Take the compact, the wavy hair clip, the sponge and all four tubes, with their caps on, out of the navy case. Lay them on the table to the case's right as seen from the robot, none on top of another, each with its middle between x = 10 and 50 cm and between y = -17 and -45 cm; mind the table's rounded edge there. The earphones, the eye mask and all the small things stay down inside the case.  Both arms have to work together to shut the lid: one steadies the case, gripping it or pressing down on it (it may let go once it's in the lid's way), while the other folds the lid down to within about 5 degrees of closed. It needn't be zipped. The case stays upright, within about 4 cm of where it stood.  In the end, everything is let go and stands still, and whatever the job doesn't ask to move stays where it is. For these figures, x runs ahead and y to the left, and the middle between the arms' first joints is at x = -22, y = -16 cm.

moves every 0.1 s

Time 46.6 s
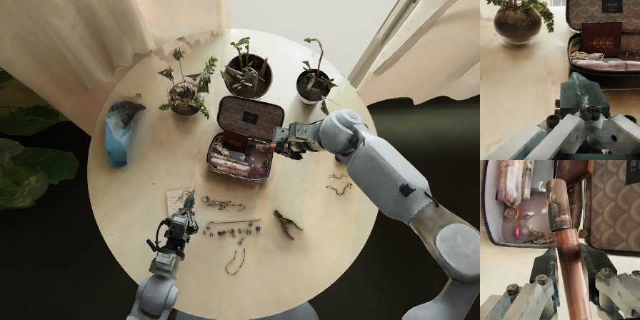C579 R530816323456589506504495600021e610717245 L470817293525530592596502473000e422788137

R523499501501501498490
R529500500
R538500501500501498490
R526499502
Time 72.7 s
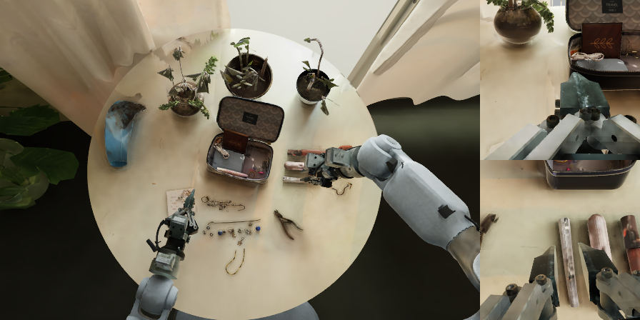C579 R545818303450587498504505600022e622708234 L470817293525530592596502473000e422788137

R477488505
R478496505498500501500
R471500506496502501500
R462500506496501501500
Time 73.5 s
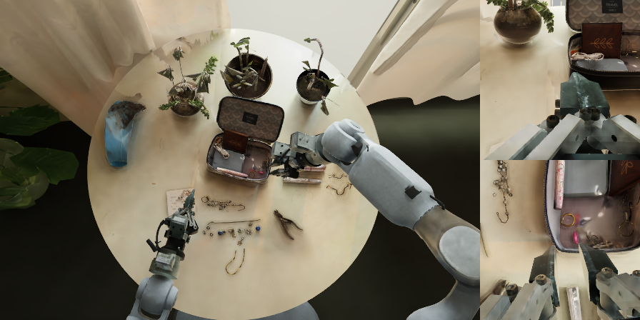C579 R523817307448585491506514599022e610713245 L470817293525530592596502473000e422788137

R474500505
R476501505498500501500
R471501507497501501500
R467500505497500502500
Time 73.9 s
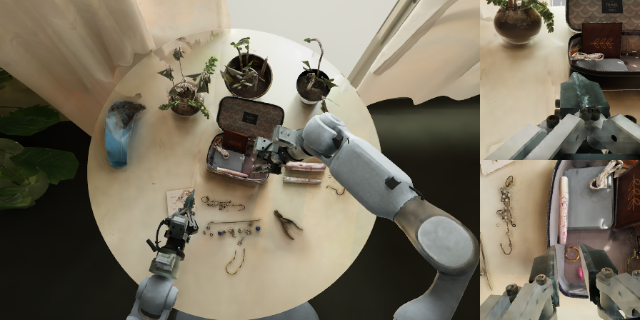C579 R511817309446583488506518598022e602716249 L470817293525530592596502473000e422788137

R474500505497500501500
R483505505
R487508504499501501500
R490510502
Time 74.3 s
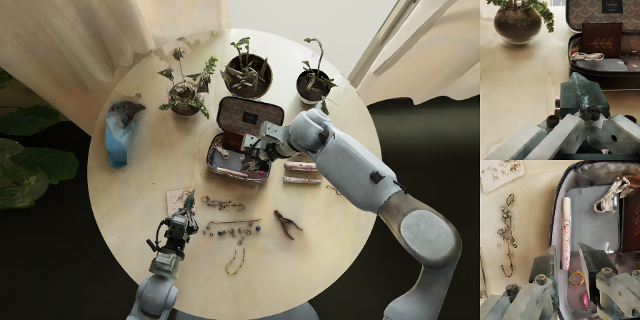C579 R504819310445583486507521598022e595719252 L470817293525530592596502473000e422788137

R492508502
R492505502
R493504502
R494505502499500501500
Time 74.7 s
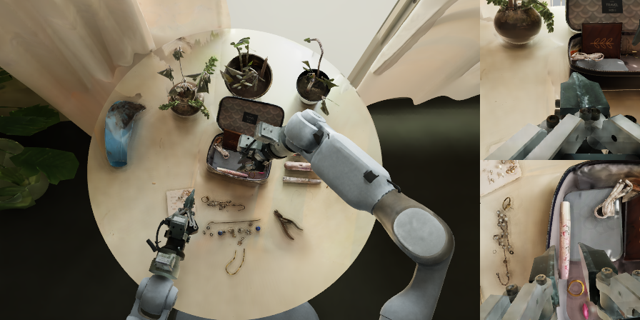C579 R502821310445582486507521597022e593721253 L470817293525530592596502473000e422788137

R494505502
R495505502
R496502501
R498500501
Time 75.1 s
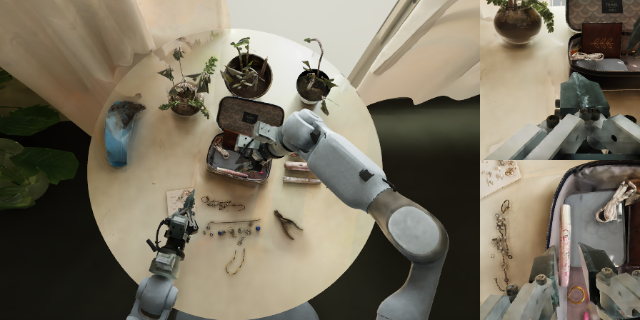C579 R500823310445582485507522597022e591723254 L470817293525530592596502473000e422788137

hold
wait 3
R498506499
R497512496
R498516494
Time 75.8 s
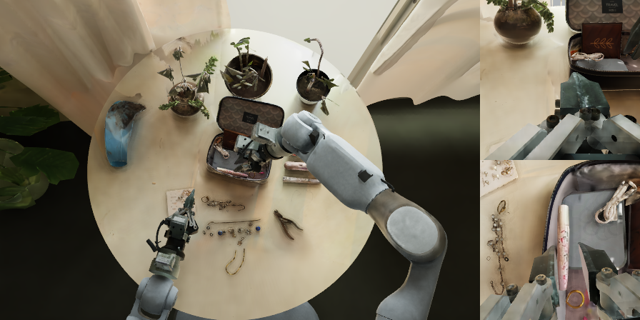C579 R499826310444582486507522597022e591724254 L470817293525530592596502473000e422788137

R498515494
R499514495
R500511497
R501510498500501499500
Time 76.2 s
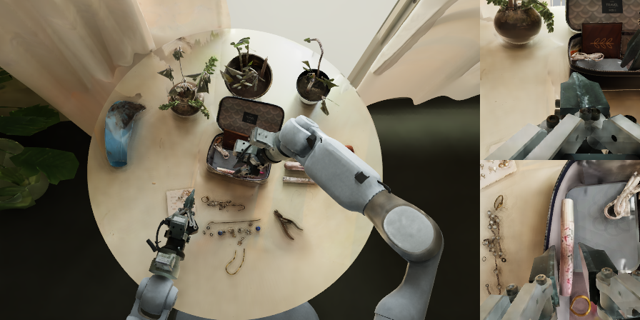C579 R499830309444582486507522597022e591727254 L470817293525530592596502473000e422788137

R501507499
R501507497
R501508498
R501509498
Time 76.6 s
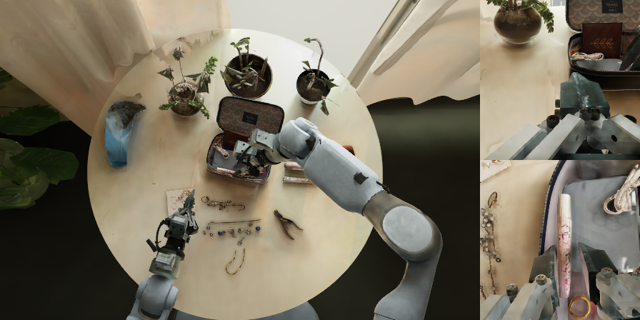C579 R499832309444582486508522597022e591728254 L470817293525530592596502473000e422788137

R501506498
R501504498e501507499
R501503498e501506499
R500501498
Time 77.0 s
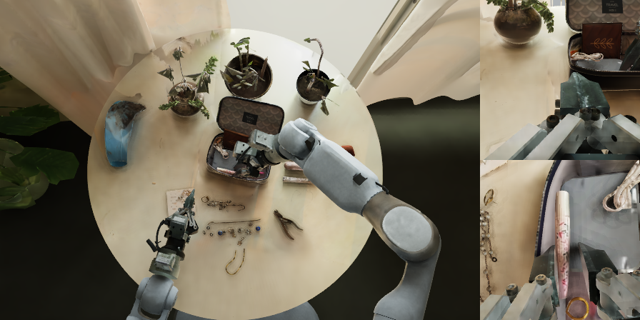C579 R499834309445582486508521597022e591730254 L470817293525530592596502473000e422788137

R501501498
R500501498
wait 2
R500501499499500500494
R500501499499500500494
R500500500500500500489
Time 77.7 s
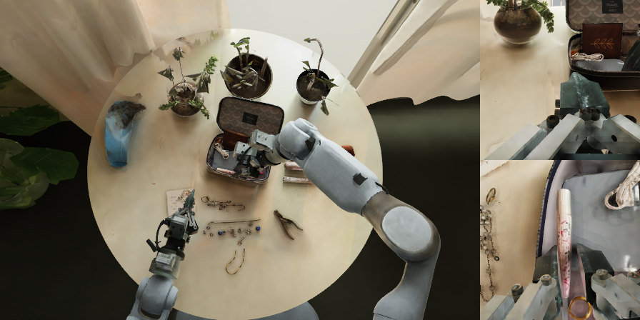C579 R499834308445582485508523597018e591730254 L470817293525530592596502473000e422788137

R500499501501500500490
R500499501501500500492
R501499502500500500494
R501499502500500500495
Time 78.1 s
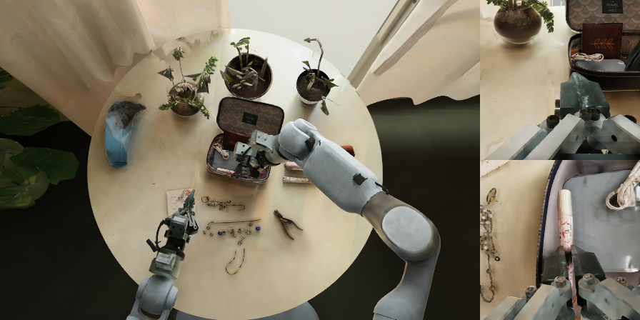C579 R499834308445582485508523597008e591730254 L470817293525530592596502473000e422788137

R501499502500500500495
R500500500500500500495
R500500501500500500504
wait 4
R501492501
R503483502
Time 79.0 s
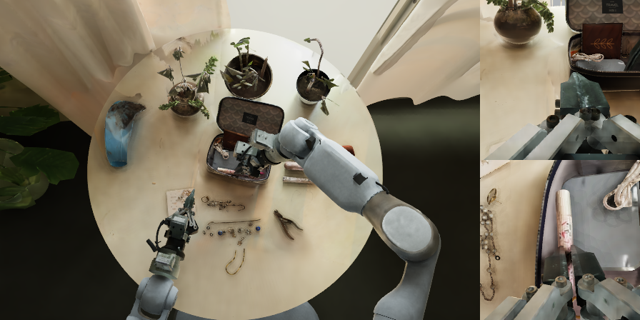C579 R499832308445582485508523597007e591729254 L470817293525530592596502473000e422788137

R507470504
R510462506
R520468502503500500500
R528478496504499500500
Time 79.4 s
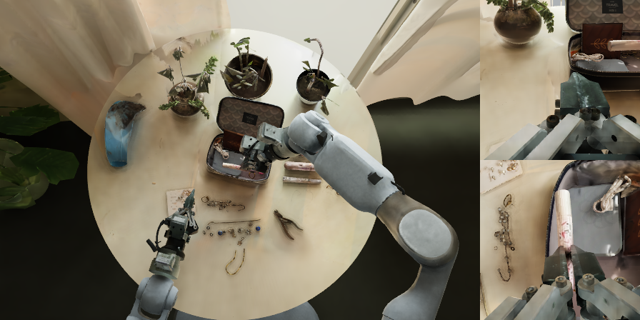C579 R505820309445582487507521598007e597721252 L470817293525530592596502473000e422788137

R529486492503499500500
R530493490503500499500
R533498488504499499500
R534501487504499499500
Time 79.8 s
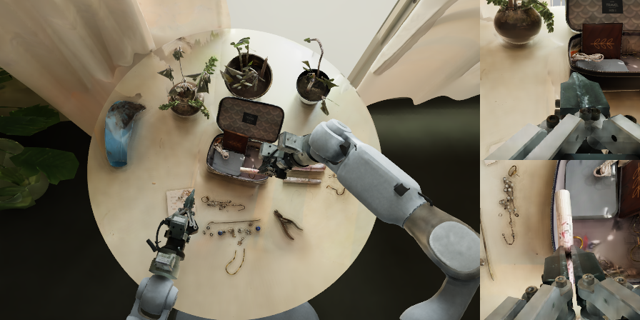C579 R518818305446584490506515599007e609717245 L470817293525530592596502473000e422788137

R534501487504500499500
R534500486504499500500
R533500486503499500500
R533501487503500500500
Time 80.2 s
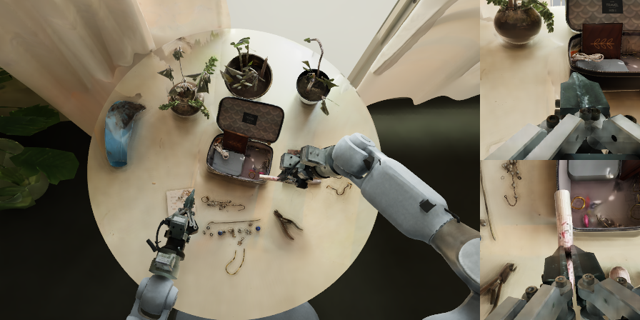C579 R531818300447585494505510599007e620715237 L470817293525530592596502473000e422788137

R533501487504499500500e529503474
R533502487504499499500e528504473
R528509487503500501500
R526518488503500501500
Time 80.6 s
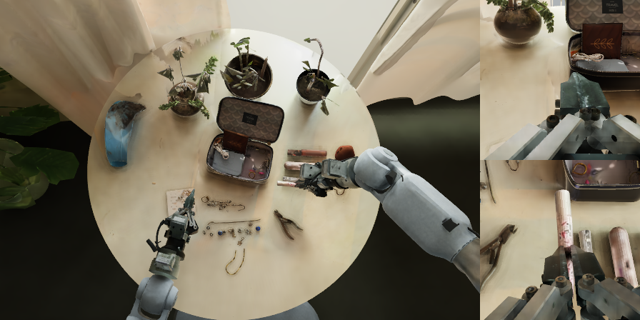C579 R544820296447585499503503600007e629716228 L470817293525530592596502473000e422788137

R526522488502500500500
R515522490
R506521495
R503520497
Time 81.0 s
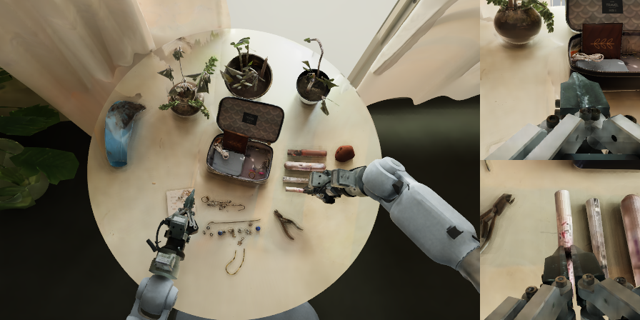C579 R550829294447585500503501600007e632719225 L470817293525530592596502473000e422788137

R503517498
R502514498
R502511499501500500500e502509498
R501509499e502509498
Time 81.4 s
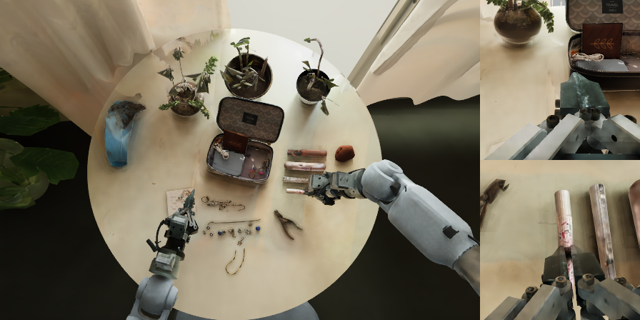C579 R551834293448585501502501600007e632722226 L470817293525530592596502473000e422788137

R500507499
R500508500
R500508501
R499507500
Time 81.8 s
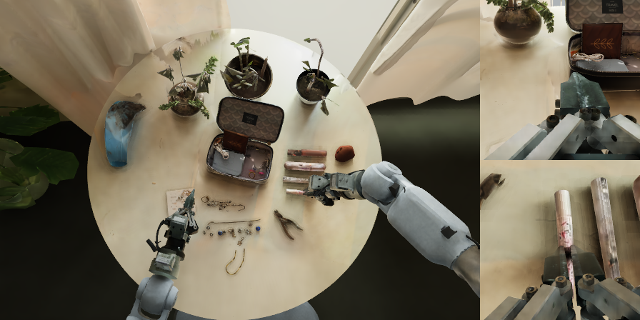C579 R551836293447585501503501600007e632724226 L470817293525530592596502473000e422788137

R500504499
hold
hold
hold
R500501500500500500540
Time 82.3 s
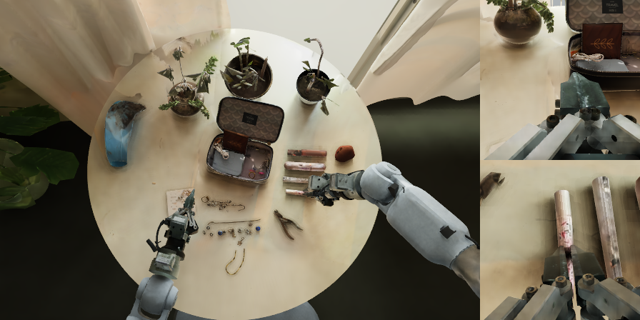C579 R551837293447585501503501600011e632724226 L470817293525530592596502473000e422788137

R500501500500500500540
R500500500500501500538
R500500500500500500520
R500500499499500500508
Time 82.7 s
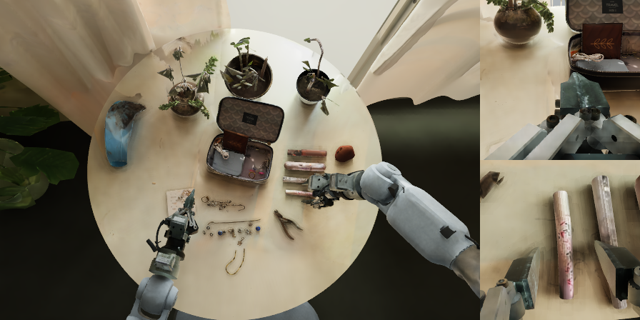C579 R551837293447585501503501600051e632724226 L470817293525530592596502473000e422788137

hold
hold
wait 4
R500491500
R500482500
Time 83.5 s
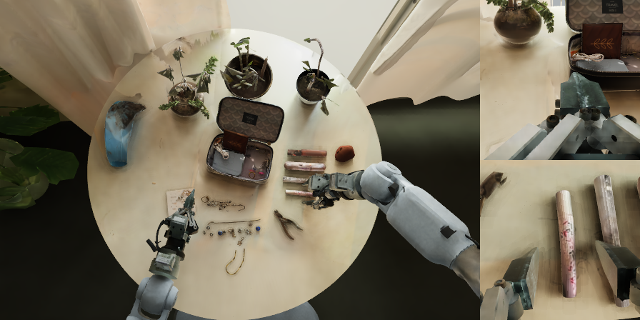C579 R551835293448585500503502600052e632723226 L470817293525530592596502473000e422788137

R497465503
R496454505
R483454516501502501500
R473460524500504502500e491495511
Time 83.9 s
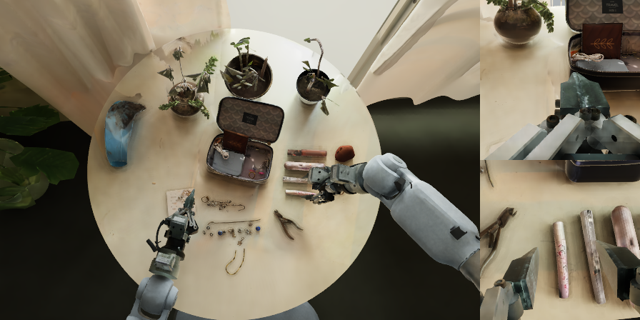C579 R547820296447585501506503600052e632718225 L470817293525530592596502473000e422788137

R468476525500503502500e485503518
R469489526500503502500
R471497522499503501500
R472497523500503501500
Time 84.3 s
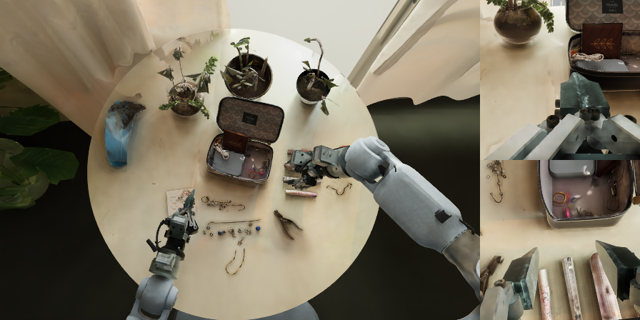C579 R534815306445584502511504599052e625719233 L470817293525530592596502473000e422788137

R472497523500503501500
R472498522499503502500
R471498523499503502500
R472499524499504501500
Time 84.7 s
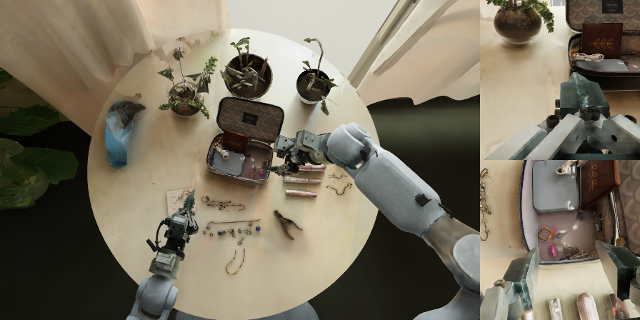C579 R523814314443582503515506599052e616721241 L470817293525530592596502473000e422788137

R471498523499504501500
R471497523500503502500
R474498522500503502500
R478499519500503501500
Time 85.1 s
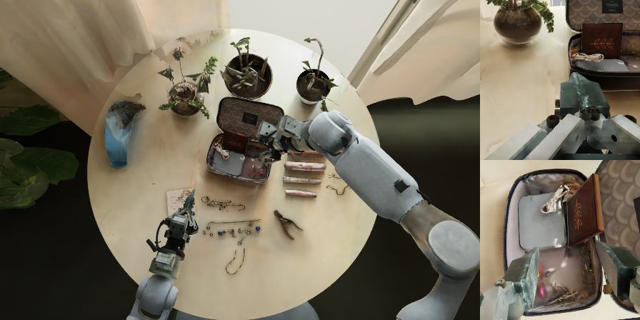C579 R512813323442581505520508598052e606724247 L470817293525530592596502473000e422788137

R483499515
R486501512500502501500
R489503510e485498507
R492505508e486496506
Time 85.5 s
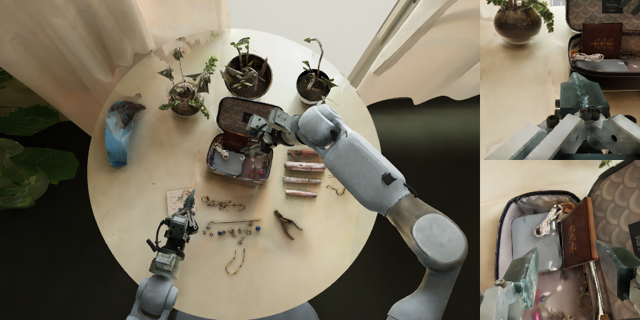C579 R506814327440580506522509597052e600725251 L470817293525530592596502473000e422788137

R495504508500501499500
R496501507
R495501506
R495502505
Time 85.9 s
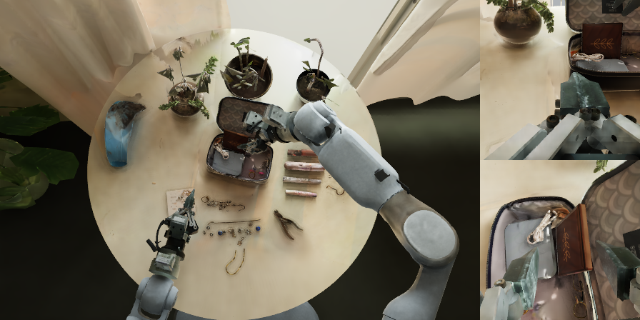C579 R504815330441580507523509597052e597724252 L470817293525530592596502473000e422788137

R494503504500501501500
R496502504
R498501502e495496502
Re497494501
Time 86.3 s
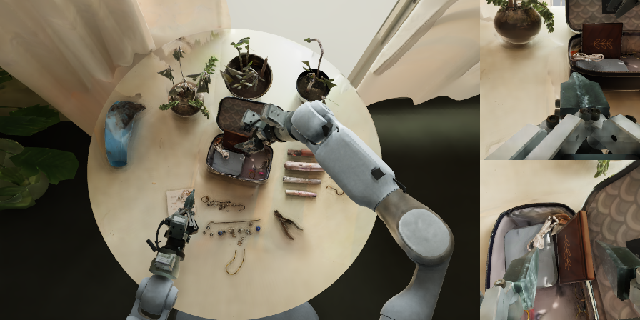C579 R502816330440580507524510597052e595725253 L470817293525530592596502473000e422788137

R502500502
R501499502
R501499501
hold
hold
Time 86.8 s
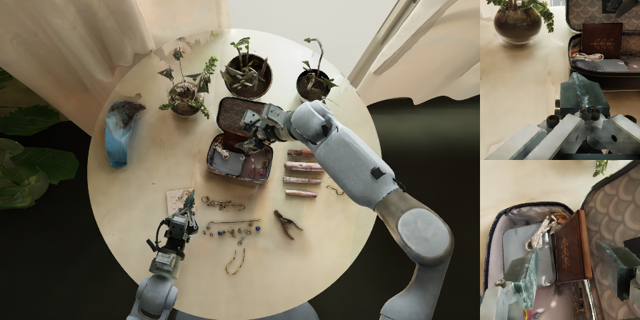C579 R502815331440580507524509597052e595724253 L470817293525530592596502473000e422788137

hold
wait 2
R499506501
R498511502500501500500
R497514501
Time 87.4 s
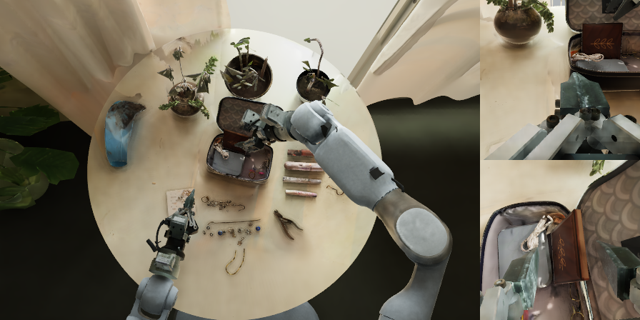C579 R502817331440580508524508597052e594725253 L470817293525530592596502473000e422788137

R496513499499501500500
R498507500
R499506499
R499508500
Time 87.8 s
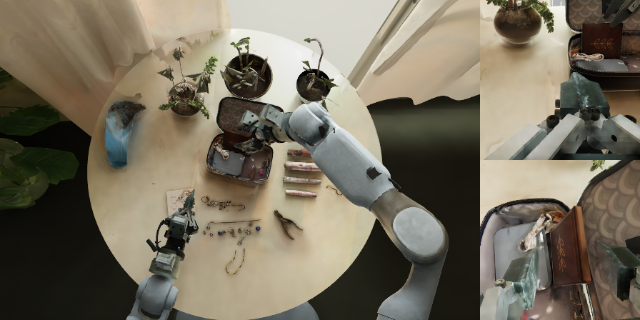C579 R501820332440580508525509596052e593727253 L470817293525530592596502473000e422788137

R499510499
R499510499
R499508499
R499505499
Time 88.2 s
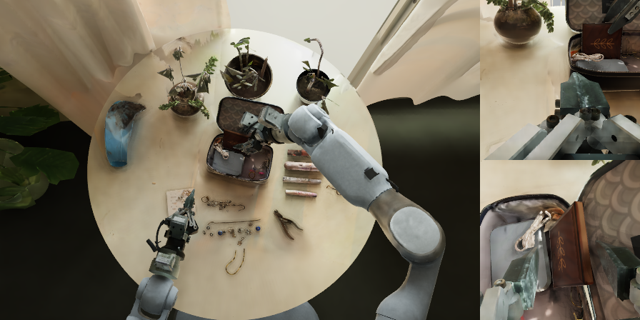C579 R501823331440580508525509596052e593728254 L470817293525530592596502473000e422788137

R500503499
R500502500
R500502500
R499502499
hold
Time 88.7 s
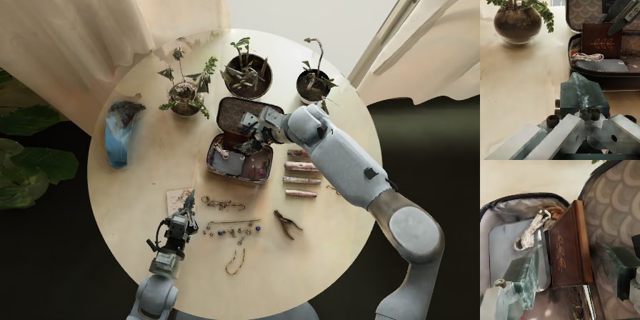C579 R501823331440580508525509596052e592729254 L470817293525530592596502473000e422788137

hold
hold
hold
R500500500500500500460
R500500500500500500460
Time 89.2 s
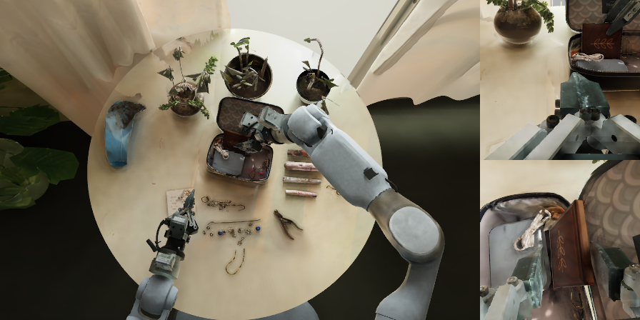C579 R501823331440580508525509596034e592729254 L470817293525530592596502473000e422788137

R500500500500500500460
R500500500500500500476
R500500500500500500489
R501500500500501500493
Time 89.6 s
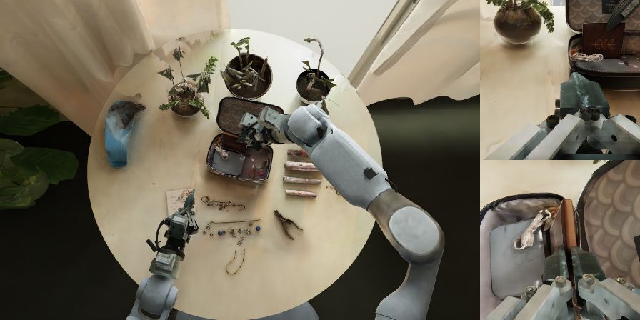C579 R501823331440580508525509596008e592729254 L470817293525530592596502473000e422788137

R501500500500501500493
R500500500500500500493
hold
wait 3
R501493499
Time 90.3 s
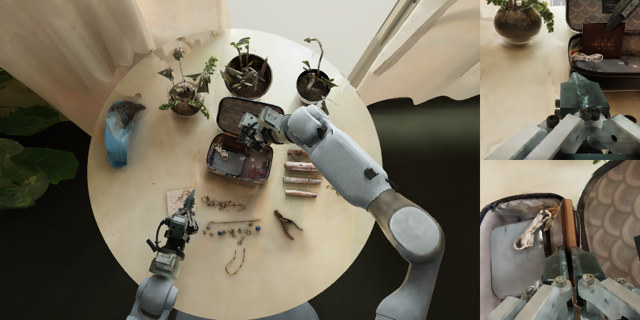C579 R501823331440580508525509596007e593728254 L470817293525530592596502473000e422788137

R501485498
R502470498
R503457499
R512457490498504501500
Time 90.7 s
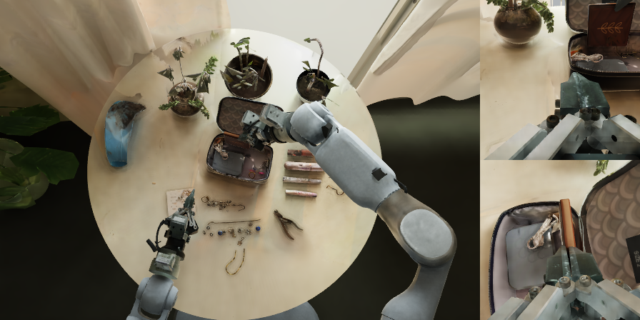C579 R503813329441580508527511596005e597723252 L470817293525530592596502473000e422788137

R523464481495508501500
R529480477493509502496
R527490478493510503496e530484482
R525497479493509502496e524484484
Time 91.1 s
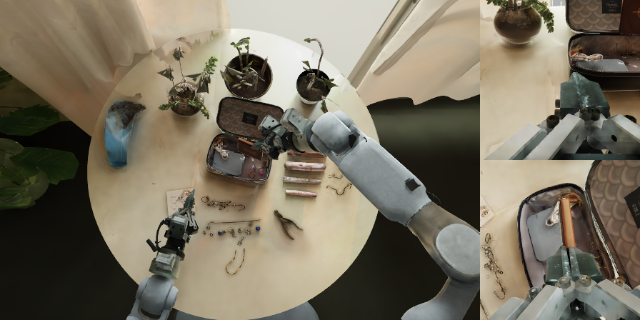C579 R514806320440579508540521589005e610717245 L470817293525530592596502473000e422788137

R528499478493508501496
R528498478493510503496
R526498480494509503496
R525497478493509504496e522486479
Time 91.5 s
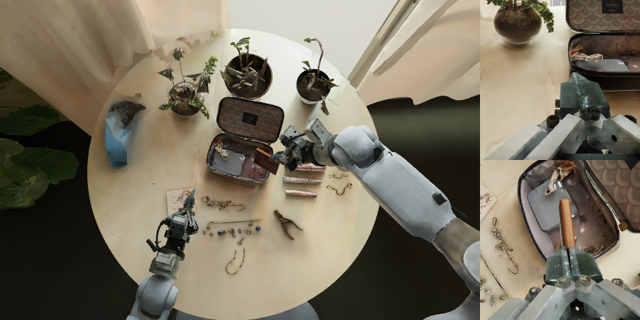C579 R525807312438578508550532580005e621715237 L470817293525530592596502473000e422788137

R525497477493510505496e522484477
R528499481495509502496
R526498480494510504496
R525497477494510506496
